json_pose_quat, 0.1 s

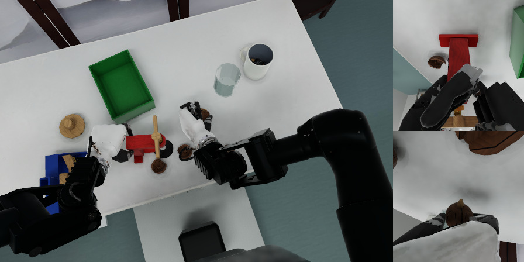R 444 -105 43, 43 -55 -71, 57 78 -26, 42, tips -18 134 187, -13 186 188, -25 143 149, -46 147 143, -68 151 138. L 396 114 97, -8 -49 -87, 98 -18 1, 36, tips 44 115 189, 44 188 193, 49 130 148, 69 135 140, 89 138 129. Camera 191 -17 810, 26 -7 -96, -26 -96 0
{"right": {"position": [0.444, -0.105, 0.043], "rotation": [0.301, 0.243, 0.893, -0.228], "gripper": 0.042, "thumb": [-0.018, 0.134, 0.187], "index": [-0.013, 0.186, 0.188], "middle": [-0.025, 0.143, 0.149], "ring": [-0.046, 0.147, 0.143], "little": [-0.068, 0.151, 0.138]}, "left": {"position": [0.396, 0.114, 0.097], "rotation": [0.168, 0.743, 0.619, -0.193], "gripper": 0.036, "thumb": [0.044, 0.115, 0.189], "index": [0.044, 0.188, 0.193], "middle": [0.049, 0.130, 0.148], "ring": [0.069, 0.135, 0.140], "little": [0.089, 0.138, 0.129]}}

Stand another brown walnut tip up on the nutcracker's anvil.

{"right": {"position": [0.440, -0.100, 0.045], "rotation": [0.224, 0.297, 0.915, -0.159], "gripper": 0.025, "thumb": [-0.018, 0.133, 0.188]}, "left": {"rotation": [0.168, 0.742, 0.619, -0.193], "gripper": 0.017, "thumb": [0.044, 0.114, 0.189]}}
